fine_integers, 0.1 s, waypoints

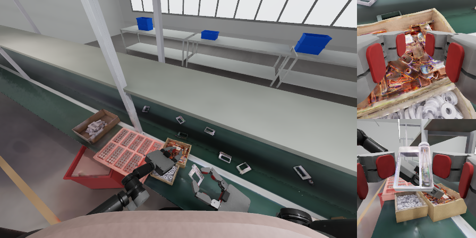R 293 -95 236, 61 78 16, 79 -61 -3, 33. L 508 1 77, 63 -51 -59, -65 -76 -4, 37. Base. Camera 80 2 879, 69 -1 -73, 0 -100 1
29255,-9500,23596,-15217,-7158,-17628,3272,50844,70,7675,24040,-9069,12490,3741,0,0,0

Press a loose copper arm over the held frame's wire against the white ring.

29293,-9460,23572,-15181,-7171,-17589,2375,50746,-48,7342,24032,-9058,12475,3729,-16,63,-15
